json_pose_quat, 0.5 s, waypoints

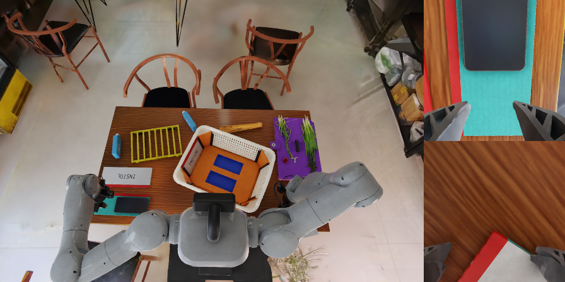R 197 -356 15, 0 0 -100, 73 -68 0, 77. L 173 530 80, 0 0 -100, -100 1 0, 39. Camera -129 -13 1305, 46 3 -89, 4 -100 -2
{"right": {"position": [0.197, -0.356, 0.015], "rotation": [0.000, -0.916, -0.401, 0.001], "gripper": 0.077}, "left": {"position": [0.173, 0.530, 0.080], "rotation": [0.001, -0.702, 0.712, -0.002], "gripper": 0.039}}

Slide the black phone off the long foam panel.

{"right": {"position": [0.202, -0.356, 0.038], "rotation": [0.001, -0.915, -0.403, 0.001]}, "left": {"position": [0.172, 0.526, 0.057], "rotation": [-0.001, -0.703, 0.711, 0.000], "gripper": 0.040}}
